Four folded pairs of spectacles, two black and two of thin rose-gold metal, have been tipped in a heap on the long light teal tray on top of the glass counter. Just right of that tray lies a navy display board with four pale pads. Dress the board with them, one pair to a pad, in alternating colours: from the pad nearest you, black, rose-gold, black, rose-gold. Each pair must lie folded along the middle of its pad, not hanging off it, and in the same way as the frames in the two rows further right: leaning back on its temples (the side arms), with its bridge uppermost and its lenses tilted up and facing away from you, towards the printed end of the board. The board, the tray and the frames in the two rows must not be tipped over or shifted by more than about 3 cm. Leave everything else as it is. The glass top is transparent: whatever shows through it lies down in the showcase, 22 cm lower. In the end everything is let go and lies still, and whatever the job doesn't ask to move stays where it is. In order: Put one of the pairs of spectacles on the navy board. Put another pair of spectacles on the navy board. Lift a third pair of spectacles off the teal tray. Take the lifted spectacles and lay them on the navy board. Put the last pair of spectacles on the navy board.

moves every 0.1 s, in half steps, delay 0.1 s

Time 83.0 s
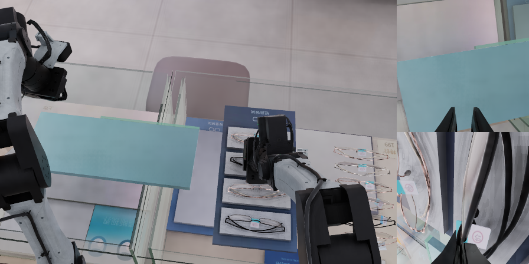C558 R529736381478581554497555417003 L422703404520594527595488472015

hold
hold
hold
hold
R501496504
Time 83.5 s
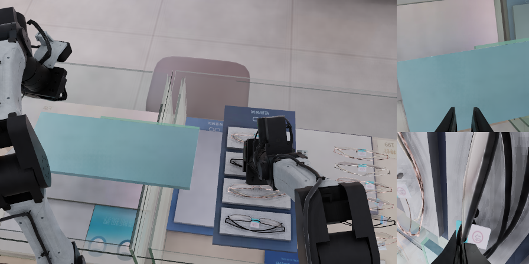C558 R529737381479582553497554416003 L422703404520594527595488472015

R501496504
R501496504502500500514
R501496504502500500514
R501496504502500500508
R501496504
R501496504
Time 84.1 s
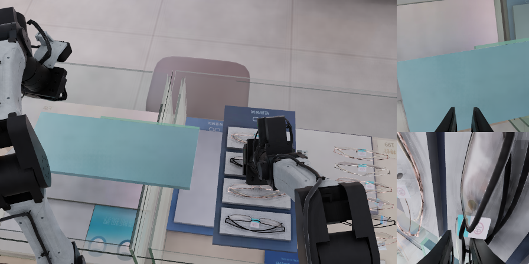C558 R529737381479582553497554416016 L422703404520594527595488472015

R499496504
R502480498
R503464492504498499500
R506444483
R508424483510498499500
R510406486512498498500
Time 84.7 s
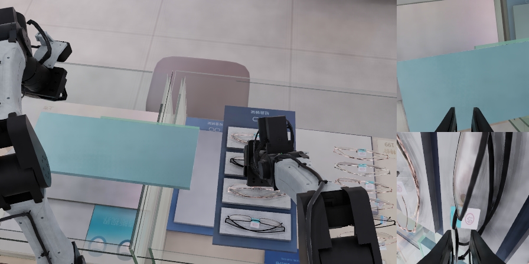C558 R530733378479583551497552415016 L422703404520594527595488472015

R512400488510496499500
R533402489511488492539
R551408489510478484539
R566424485509468479518
R566434483509460477500
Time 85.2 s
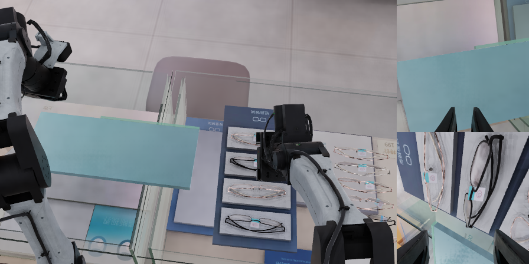C558 R539718374483585550504551414055 L422703404520594527595488472015

R552448485509462480500
R550450485509458479500
R552448481509458479500
R548450483509460480500
R545456488509462480500
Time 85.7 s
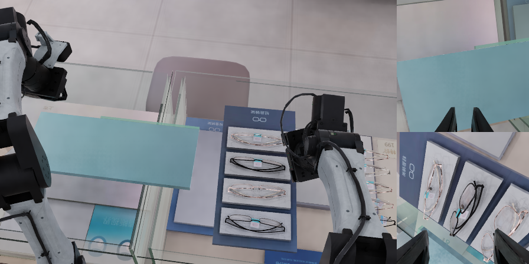C558 R553712369486588544527547416055 L422703404520594527595488472015

R537464491508464483500
R535470491506468485500
R527478494505472489500
R522484495503476492500
R510490497503482495500
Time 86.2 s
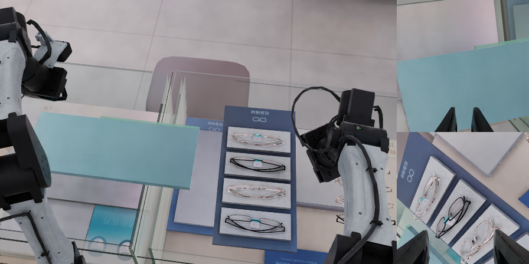C558 R561707367488589543543544421055 L422703404520594527595488472015

R508494497502484498500
R508492497502486498500
R510490499502486498500
R510490499504486497500
R512490498504488497500
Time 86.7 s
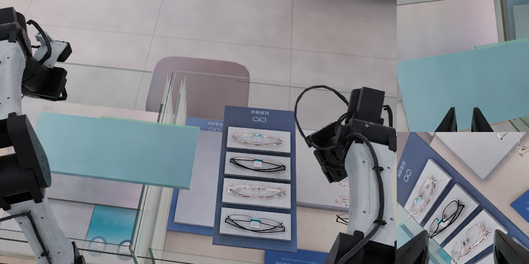C558 R564706367489590543549542424055 L422703404520594527595488472015

R508492497502490500500
R500492500502492500500
R496496501502492502500
R494498499502494502500
R496498499501494504500
